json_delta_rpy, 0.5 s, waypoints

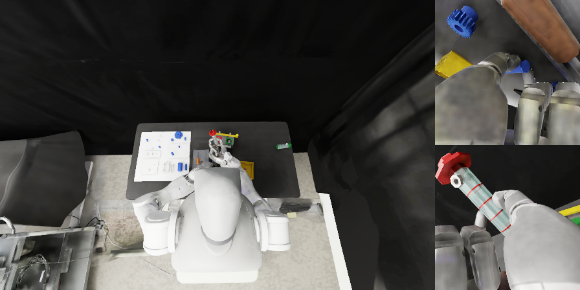R 522 13 195, 93 10 36, 3 -98 20, 21, tips -39 -81 196, -38 -109 196, -19 -77 100, 0 -79 94, 19 -84 81. L 364 17 8, 0 -44 -90, 100 -1 0, 13, tips -38 88 192, -38 107 194, -17 76 101, 2 78 95, 22 81 85. Camera 48 -4 1268, 37 0 -93, -1 -100 -1

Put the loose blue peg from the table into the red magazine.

{"right": {"position": {"x": -0.9, "y": -0.4, "z": 0.3}, "grip": 0.00, "thumb": {"thumb_x": -0.1, "thumb_y": 0.3, "thumb_z": 0.1}, "index": {"index_x": 0.1, "index_y": 0.2, "index_z": -0.1}}, "left": {"position": {"x": -0.4, "y": -0.6, "z": 22.0}, "rotation": {"roll": 0.3, "pitch": -0.5, "yaw": 0.0}, "grip": 0.00}}
